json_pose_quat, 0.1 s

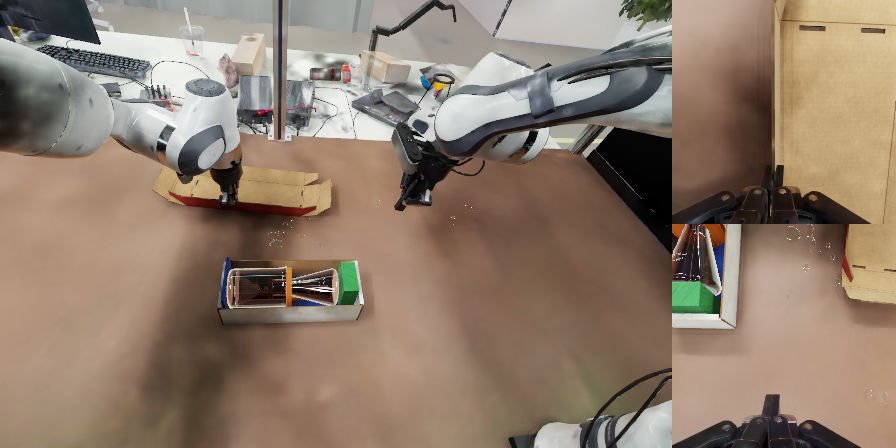R 502 -268 180, 0 25 -97, 100 2 0, 0. L 631 131 44, 12 -2 -99, 99 -11 13, 4. Camera 3 2 717, 63 -16 -76, -9 -99 13
{"right": {"position": [0.502, -0.268, 0.180], "rotation": [0.089, -0.696, -0.707, -0.087], "gripper": 0.000}, "left": {"position": [0.631, 0.131, 0.044], "rotation": [0.049, 0.743, 0.666, 0.039], "gripper": 0.004}}

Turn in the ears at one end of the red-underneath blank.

{"right": {"rotation": [0.089, -0.696, -0.708, -0.087]}, "left": {"position": [0.638, 0.130, 0.040], "rotation": [0.012, 0.751, 0.661, 0.014], "gripper": 0.003}}
